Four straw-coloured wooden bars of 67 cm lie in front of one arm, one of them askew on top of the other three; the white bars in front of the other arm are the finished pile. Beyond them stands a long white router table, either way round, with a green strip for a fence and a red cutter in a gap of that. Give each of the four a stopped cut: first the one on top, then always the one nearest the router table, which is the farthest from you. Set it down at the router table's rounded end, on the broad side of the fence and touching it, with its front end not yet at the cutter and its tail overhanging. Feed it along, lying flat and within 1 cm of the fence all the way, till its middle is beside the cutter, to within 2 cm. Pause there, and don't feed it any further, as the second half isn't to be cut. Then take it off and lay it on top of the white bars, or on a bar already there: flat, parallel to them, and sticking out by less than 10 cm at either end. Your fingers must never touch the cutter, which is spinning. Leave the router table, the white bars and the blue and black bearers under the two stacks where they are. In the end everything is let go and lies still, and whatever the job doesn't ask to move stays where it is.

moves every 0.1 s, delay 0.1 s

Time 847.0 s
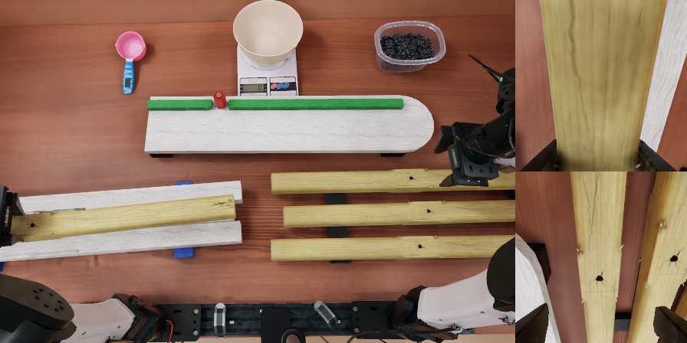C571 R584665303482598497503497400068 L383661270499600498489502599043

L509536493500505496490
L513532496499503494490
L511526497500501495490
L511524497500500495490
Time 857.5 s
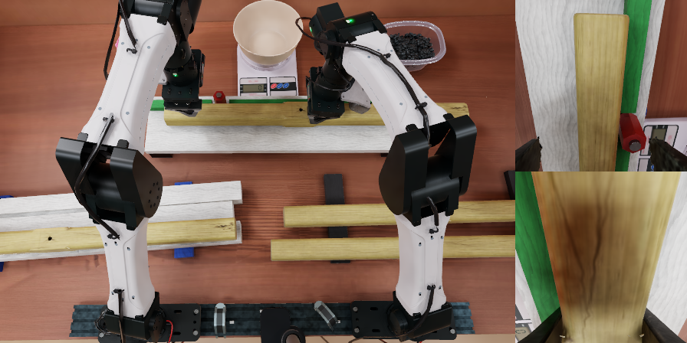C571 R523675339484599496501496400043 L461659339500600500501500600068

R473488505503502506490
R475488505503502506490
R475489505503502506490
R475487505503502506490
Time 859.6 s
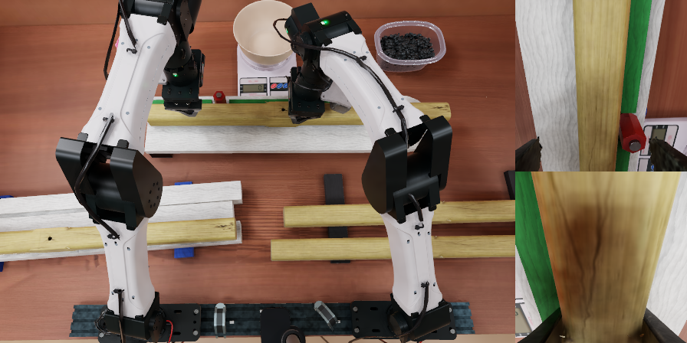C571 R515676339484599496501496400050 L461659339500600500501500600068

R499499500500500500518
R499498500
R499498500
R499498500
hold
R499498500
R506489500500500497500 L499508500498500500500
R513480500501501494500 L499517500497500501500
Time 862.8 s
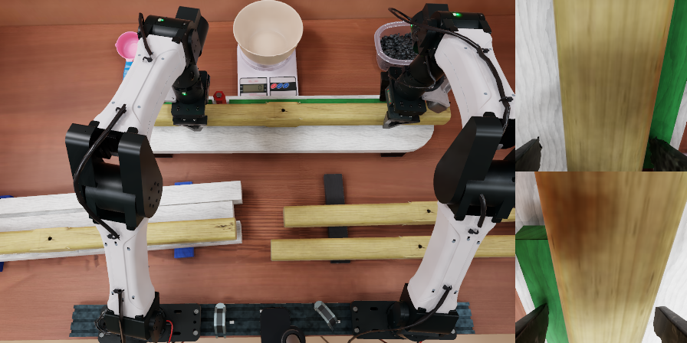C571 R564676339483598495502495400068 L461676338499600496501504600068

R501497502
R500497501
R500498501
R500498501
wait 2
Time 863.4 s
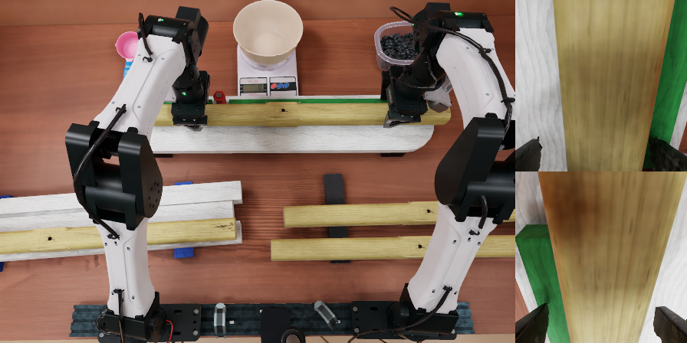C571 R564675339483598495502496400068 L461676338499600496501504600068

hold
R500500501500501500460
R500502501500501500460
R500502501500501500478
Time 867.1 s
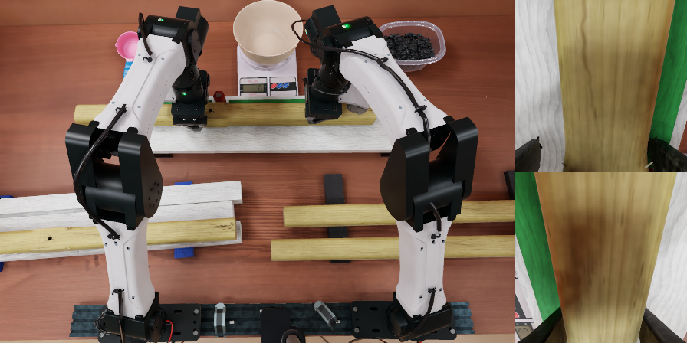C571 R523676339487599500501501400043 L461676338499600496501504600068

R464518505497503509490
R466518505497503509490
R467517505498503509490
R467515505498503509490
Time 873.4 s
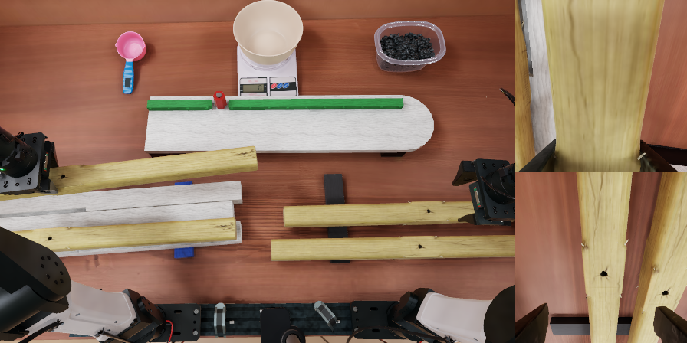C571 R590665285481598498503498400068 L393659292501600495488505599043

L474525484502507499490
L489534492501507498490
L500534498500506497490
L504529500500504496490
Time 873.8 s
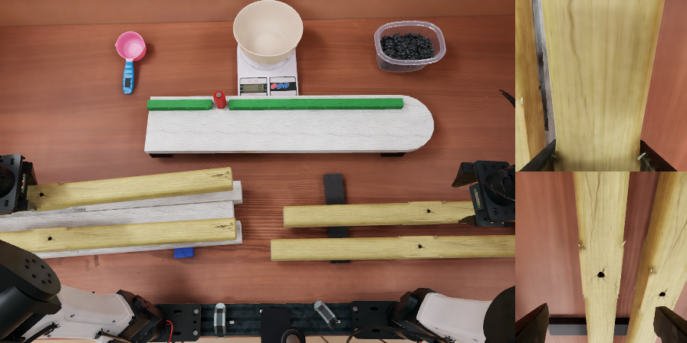C571 R590665285481598498504498400068 L386667287499600497492503600043

L504525502500503496490
L503524502500502496490
L504524502500502496490
L504525502500502496490
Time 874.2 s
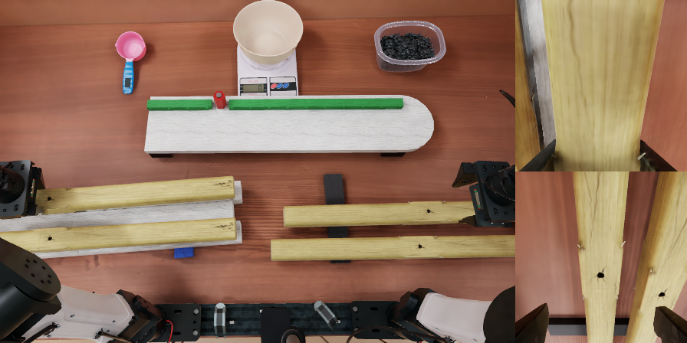C571 R590665285481598497504498400068 L386671287498600498492502600043

L504520502499502496490
L504516501499502495490
L504513501499502495490
L504512502500502496490
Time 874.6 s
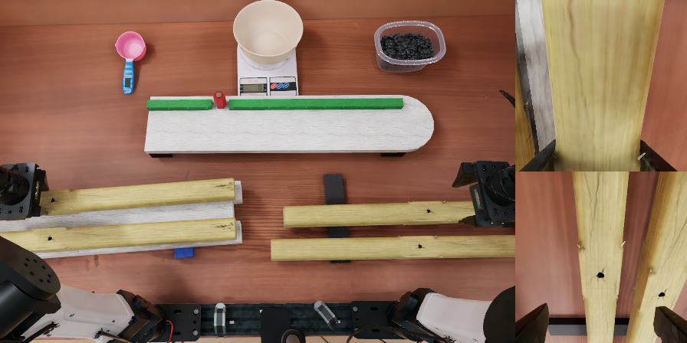C571 R590665285481598497504498400068 L386673287498600498493502600043

L504512502500502496490
L504512502500502496490
L503510502500501496490
L502507501500501497490
L501503501
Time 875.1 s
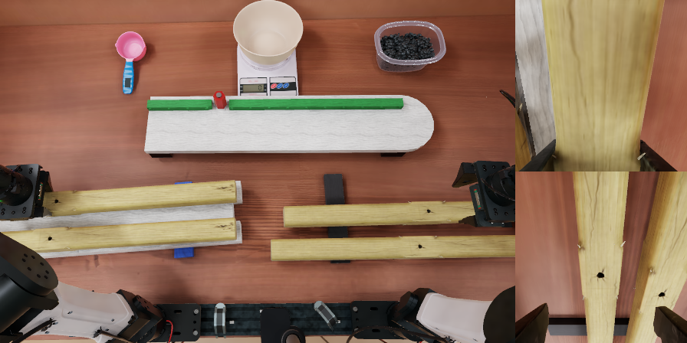C571 R590665285481598497504498400068 L386676287500600497494503600043

L501502501
R500511501 L500501501500500499519
R501521501 L500500500500499500519
R501533500 L499500500500499501515
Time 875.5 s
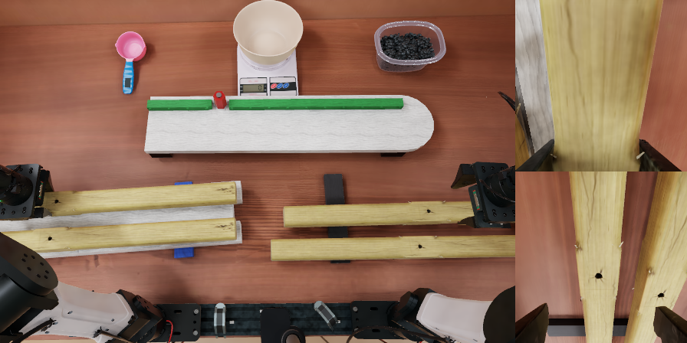C571 R590669284481598498504499400068 L387676288503600499494501600061

R502539500499500500500 L497500498
R501539499 L496492497498499502500
R500537498496499501500 L496483496498499503500
R500531498497499501500 L494469498498499503500
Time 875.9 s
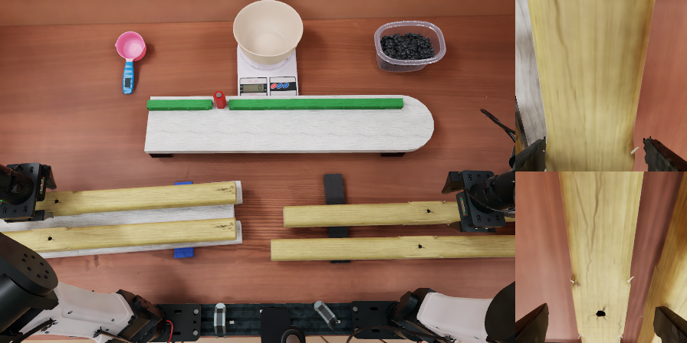C571 R590679284482598499504499400068 L388675288504600498494502600061

R500527499 L491457501500499505500
R499518499 L489456503501499506500
R499511499497499501500 L490461501501499506500
R500507500 L491472500501499506500
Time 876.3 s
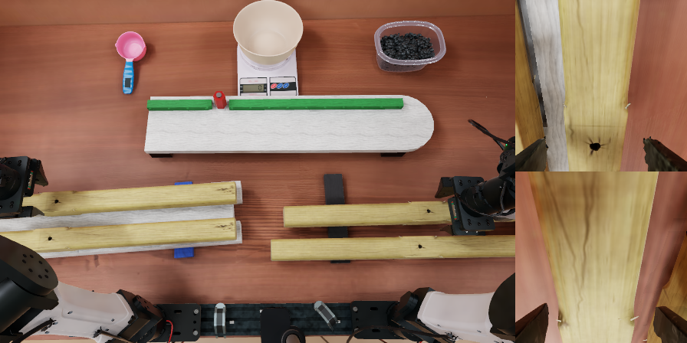C571 R590684284482598498504499400068 L388665288505600497494504600061

R500506501 L492482500501499506500
R500506501 L493487498500499506500
R500506501 L494488498500499506500
R500504502 L494488498500499506500
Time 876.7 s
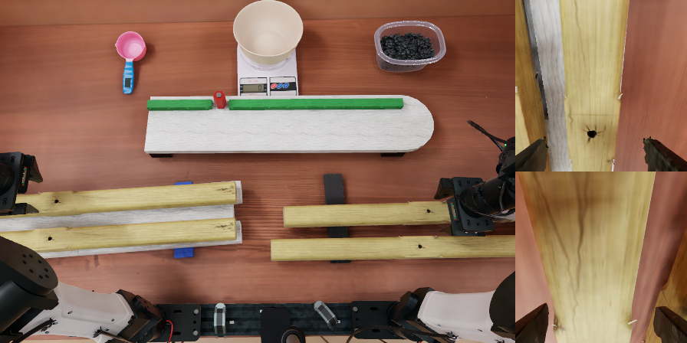C571 R590685284482598496504497400068 L387664289505600497494503600061

R500502502 L494488498500499505500
R501500502 L494488498500499505500
R501500502 L495491498500499505500
R501499502 L496495498500499503500
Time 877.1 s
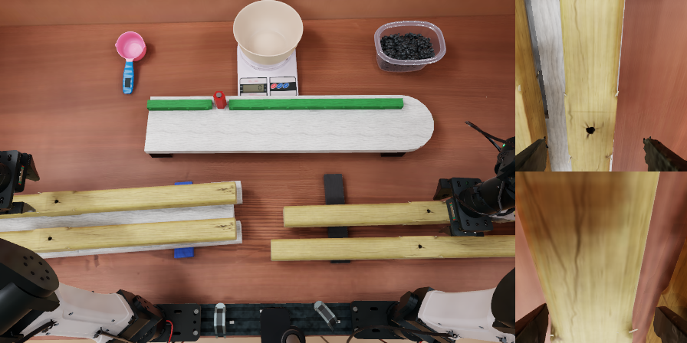C571 R590686284481598496504496400068 L386661289502600499494501600061

R501499502 L498499498
R501499502
R501499502
R501499502
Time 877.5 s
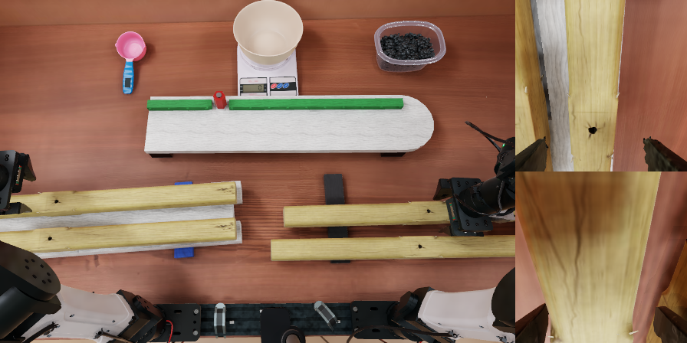C571 R590686284481598495504496400068 L386660288500600498494502600061

R501499502
R501499502
R501499502
R501499502
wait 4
R500500500500500500460 L512500507499501500507
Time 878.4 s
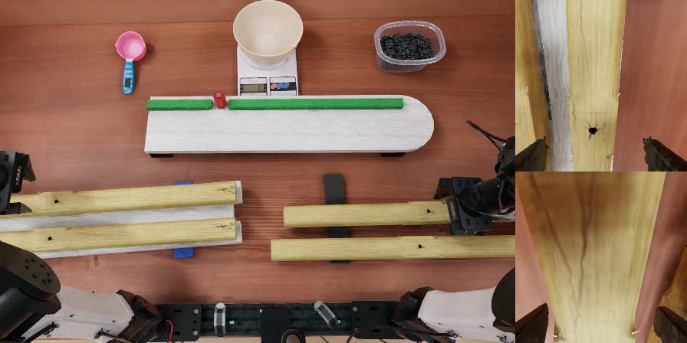C571 R590686284482598496504497400068 L386660288500600498494502600061

R500500500500500500460 L523500515499501500507
R500500499500500500477 L537500525
R499500498499501500483 L546499530500501500500
R499500498499500500483 L550499530
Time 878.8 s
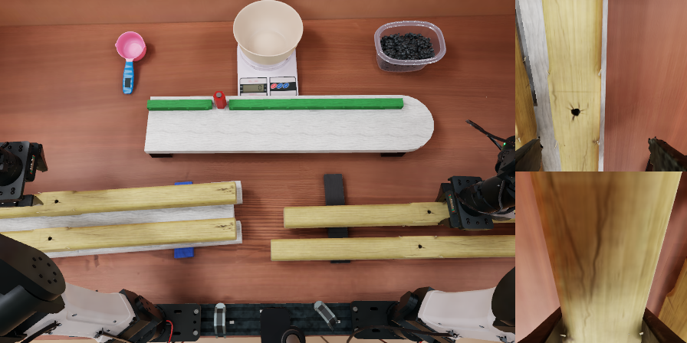C571 R591686284482598497504497400043 L395660295500600498497502600067

R499500498500501500483 L550499529500499500500
R500486498 L550500529
R499472498 L549499530
R501454502 L547499532499498500500
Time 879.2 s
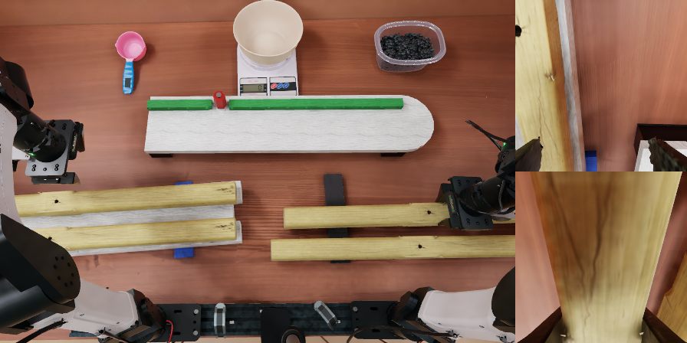C571 R590684282481598492504492400043 L411659305499600499499501600067

R504440510506500498490 L547501534
R502438527509501497490 L547506534497498499500
R497444539509501497490 L548508533497498499500
R490463555508502498490 L548508533497498499500
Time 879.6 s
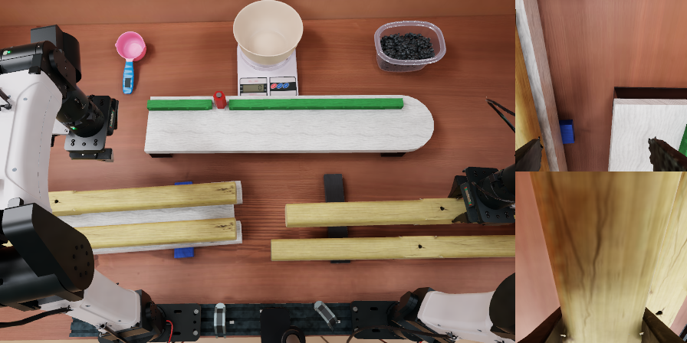C571 R591668287482598492506493400043 L427657316499600500501500600067

R484481564505504500490 L549507533497498499500
R478494567502506502490 L549508534497498499500
R475496566502507503490 L549509534
R471494566503508502490 L550509533498499500500
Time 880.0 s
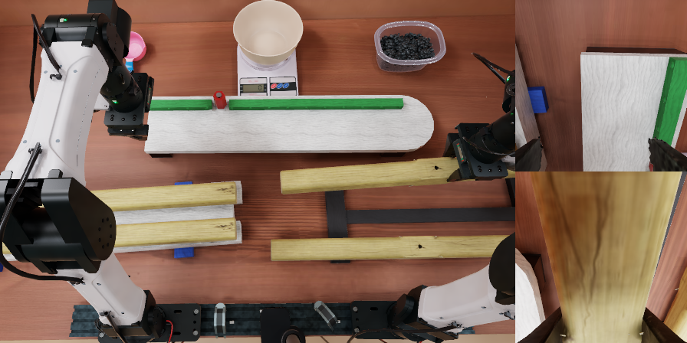C571 R586666308485599493507494400043 L442656327499600500501500600067

R468493564503508502490 L551510532
R464494562503508503490 L547510529499500499500
R462495560503508503490 L541511527501499499500
R467503548503508503490 L526512517
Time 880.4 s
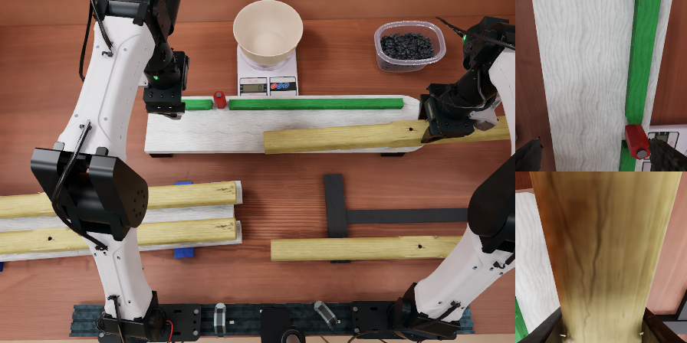C571 R577668329486599494505494400043 L457656338500600502502498600067

R473510537503508503490 L515512508
R484511521503507503490 L508512501497500500500
R492508513503506503490 L506513500497500500500
R496505508504505502490 L505513500497501500500
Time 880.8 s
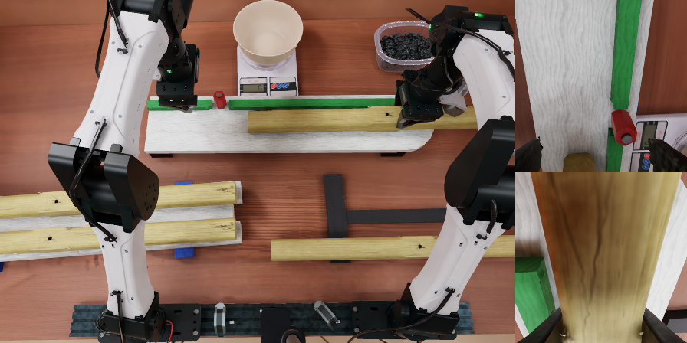C571 R570675337483598494502494400043 L460656339500600504500496600067

R497507502502504501490 L505513499496501500500
R497505499500503501490 L505513499496501500500
R498504497500503501490 L504511500497501500500
R498504498500503501490 L503505500
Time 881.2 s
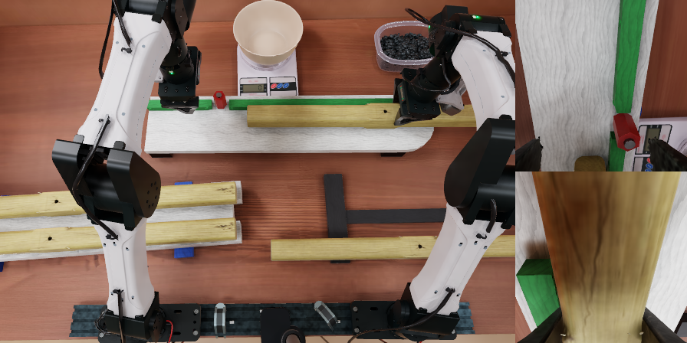C571 R570675338483598496501496400043 L460659339499600501501499600067

R498504497499503501490
R498504497499503501490
R498504498499503501490
R498504498499503501490
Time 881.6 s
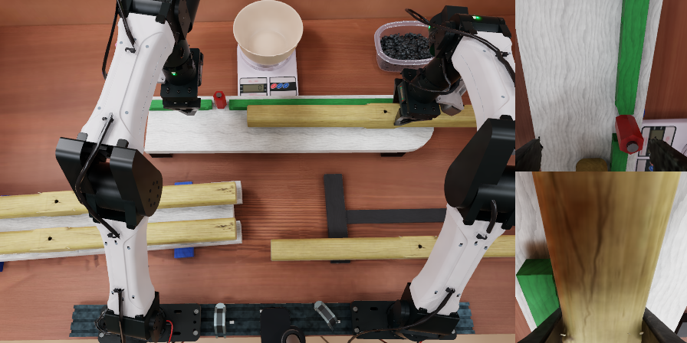C571 R570675338483598497501497400043 L461659339499600501501499600067

R498504498499503501490
R498504498499503501490
R498503498
R498503498
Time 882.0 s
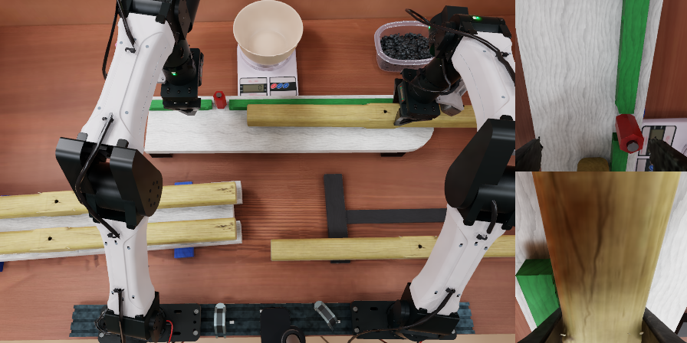C571 R570675338483598497500497400043 L461659339500600501501499600067

R498503502499502502490
R497501507500502503490
R497499512500501504490
R497498517501501504490
R493496519502500505490
R489494520504500505490
R483493517504501505490
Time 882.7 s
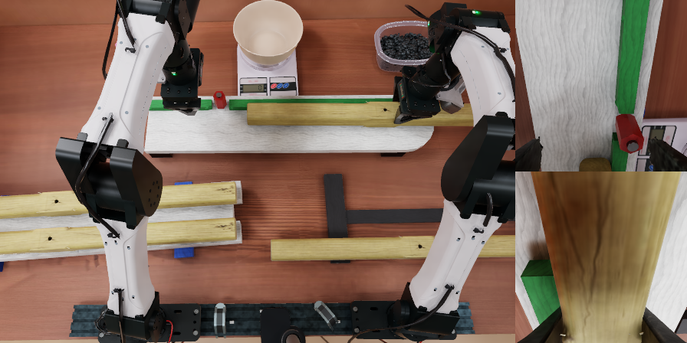C571 R570675339482598494501494400043 L461659339500600501501499600067

R477492514504502505490
R471490513505502505490
R464489512505502505490
R454487511504502506490
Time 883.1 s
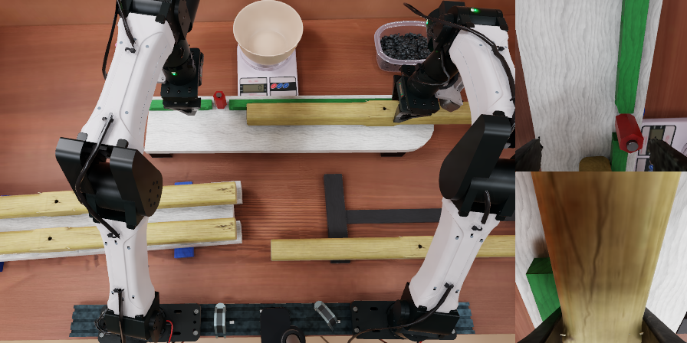C571 R570675339483598493502493400043 L461659339500600501501499600067

R445486511504502506490
R439485510505503507490
R442483510506503507490
R446484508506503507490
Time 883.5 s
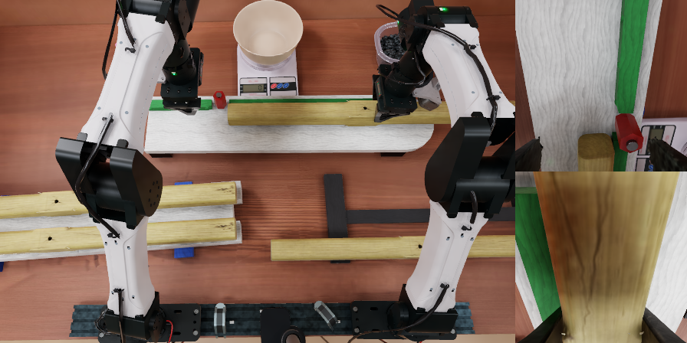C571 R557675340485598492502492400043 L461659339500600501501499600067

R444483508506503507490
R442483507506502508490
R441481507505502508490
R446482507505502508490
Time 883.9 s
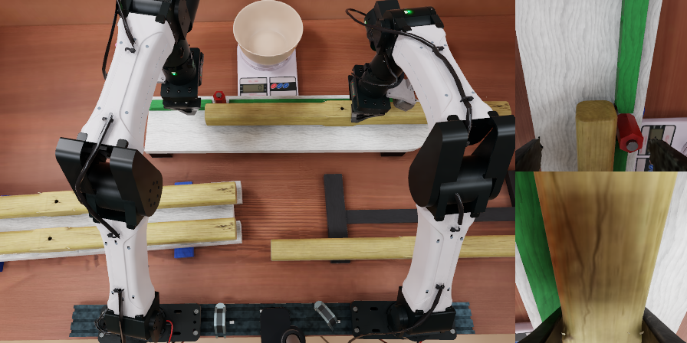C571 R543675339485599493501493400043 L461659339500600501501499600067

R449483507505502507490
R452485507504502507490
R453486506504502506490
R465487507504502506490
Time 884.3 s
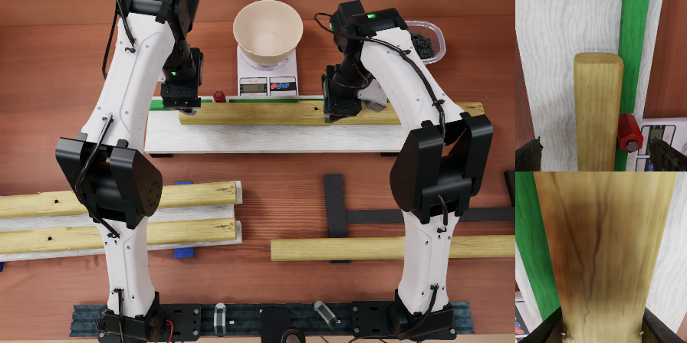C571 R530675339485599494501495400043 L461659339500600501501499600067

R467486506504502507490
R469487506503502506490
R468487507503502506490
R471488506503502506490
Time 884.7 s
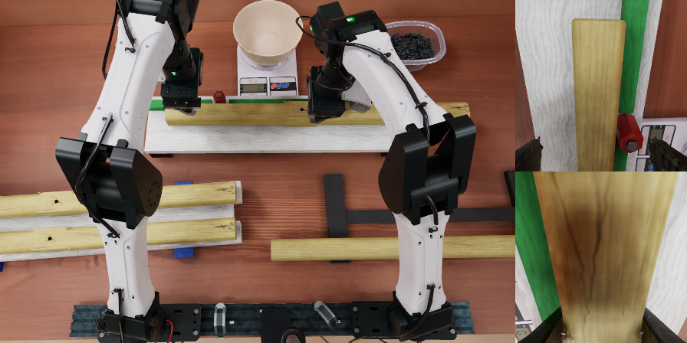C571 R523675339485599496501496400043 L461659339500600501501499600067

R473489505502502506490
R476489506502502506490
R477489506502502506490
R478490505502502506490
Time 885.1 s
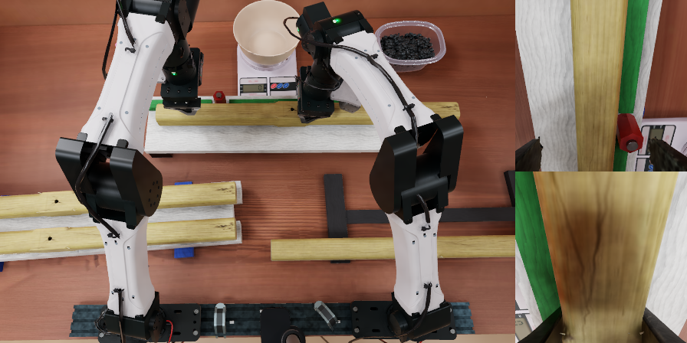C571 R519675339485599496501496400043 L461659339500600501501499600067

R477488505502502506490
R477489505502502506490
R477490505502502506490
R481490505502502506490
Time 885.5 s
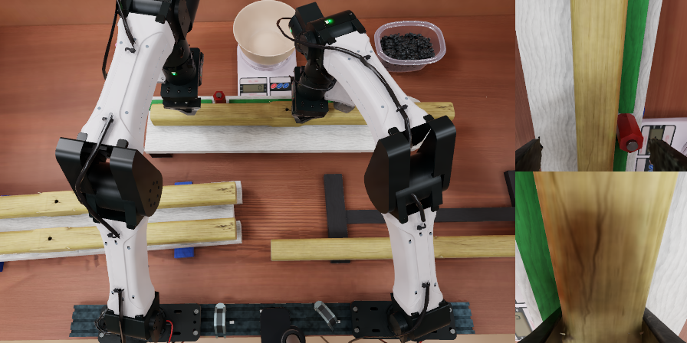C571 R516675339485599496501496400043 L461659339500600501501499600067

R484491505502502506490
R486491505502502506490
R486491505502502506490
R500500500500500500490
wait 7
R499500500500500500526
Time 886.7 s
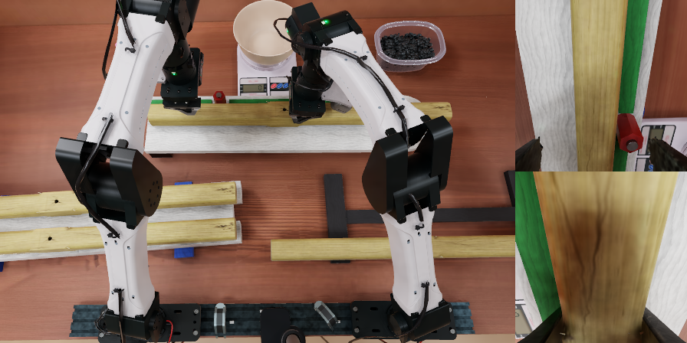C571 R515675339485599496501496400043 L461659339500600501501499600067

R499500500500500500526
R500500500500500500518
hold
hold
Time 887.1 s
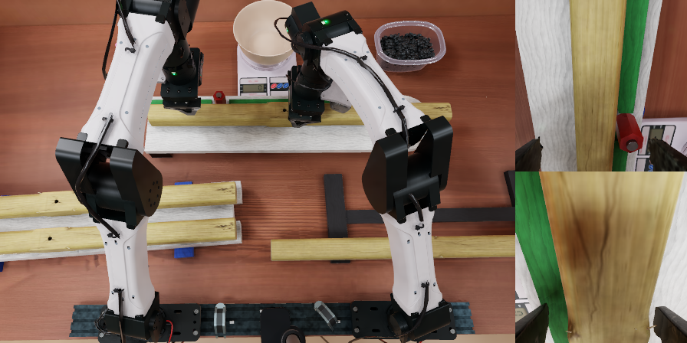C571 R515675340484599497500497400068 L461659339500600501501499600067

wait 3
R508491499500498496500 L500509500499500500500
R515481499500498493500 L500518500498500501500
R532475503502499493500 L500526497496500501500
R548477507503499493500 L499531495495500501500
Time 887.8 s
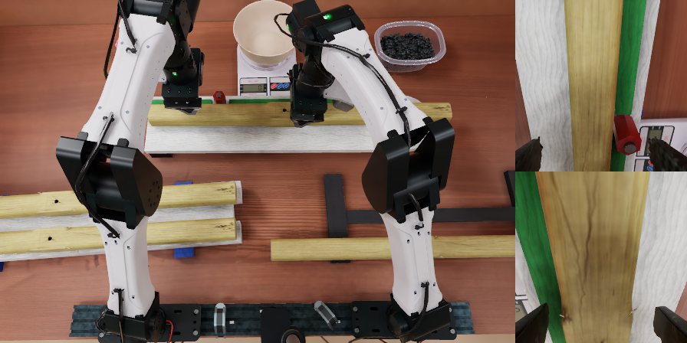C571 R516670338487599496501496400068 L461662340500600501501499600067

R566485505502499496500 L499531495495500501500
R578485507503500499500 L499530494496500501500
R581485503504499502500 L499527494497500501500
R576485503505497504500 L499523493497500501500
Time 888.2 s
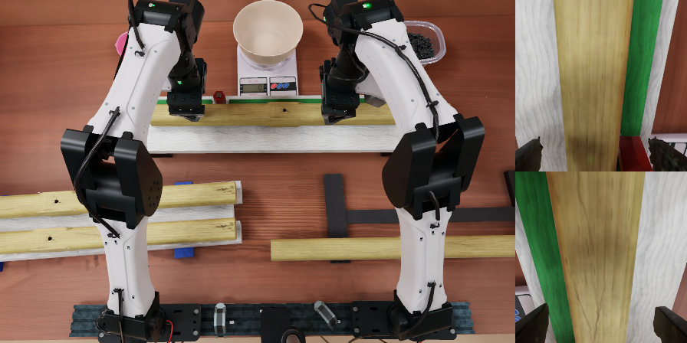C571 R539670340489599493498493400068 L461671340499600498501502600067

R571487500504495505500 L500517494
R567490500504495505500 L500514495
R550502499503495504500 L500510495
R533512497503495503500 L499507494
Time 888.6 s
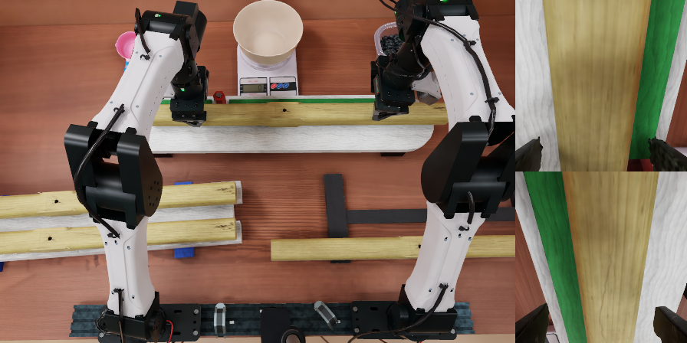C571 R562670341485599495497494400068 L461675340499600498501502600067

R515515497502495502500 L499505495
R506512495502496502500 L500504495
R502502497502498501500 L500503495
R502496497 L500503495
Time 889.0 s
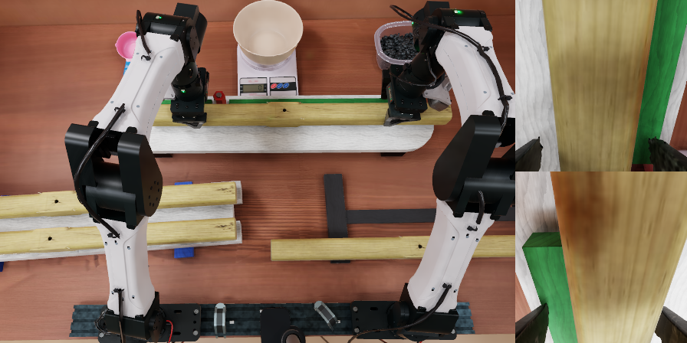C571 R565676341483598495501495400068 L461676339499600497501503600067

R502496497 L500501496
R502496497 L500497499
R502496497 L499496500
R502496497 L499496500
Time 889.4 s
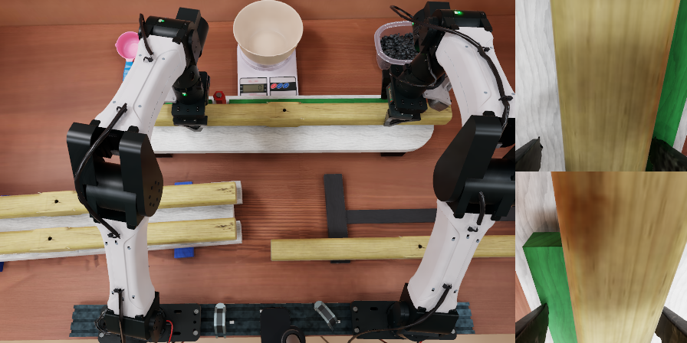C571 R565676341483598495501495400068 L461677338499600495501505600067

R502496497 L499496500
R502496498 L499495501
R502496499 L499496501
R502496500 L499497501
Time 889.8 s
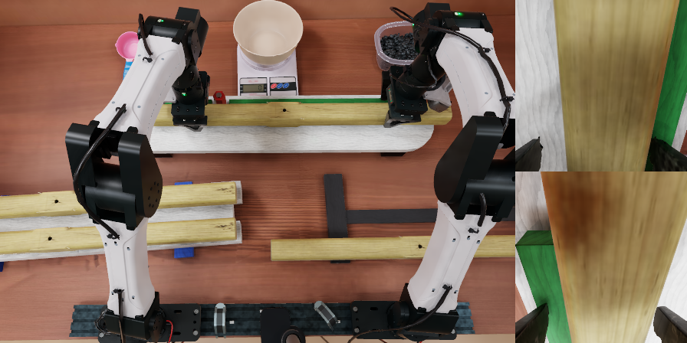C571 R565676340483598495502495400068 L461676338499600496501504600067

R502496501
R502497501
R501498501
hold
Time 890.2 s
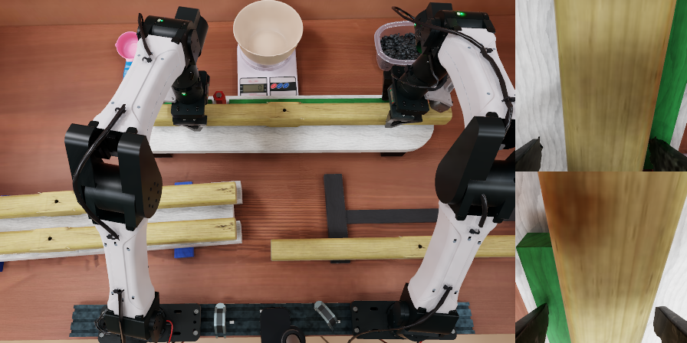C571 R565676340483598495502496400068 L461676338499600496501504600067

hold
hold
hold
R500500501501500500460
R500501500501500500460
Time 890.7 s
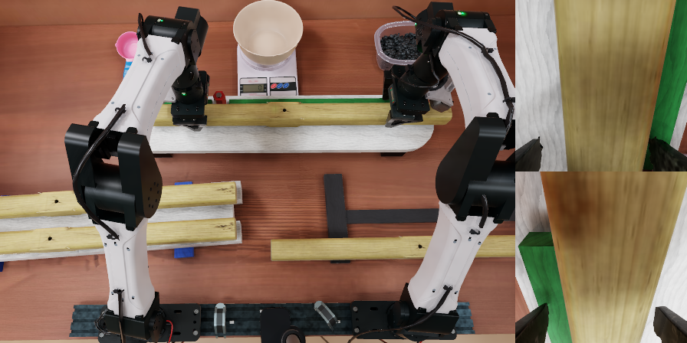C571 R565675340483598496502496400048 L461676338499600496501504600067

R500501500500500500478
R500501502500500500483
R500501502500500500483
R500501502500500500483
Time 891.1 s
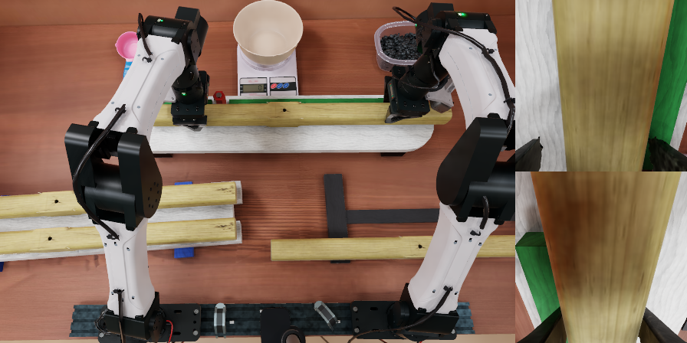C571 R565675339483598496502496400043 L461676339499600497501503600067

R500506502
R500507502
R500509502
R500510501
R492510504501501502490
R485510507502501505490
R474509507502502505490
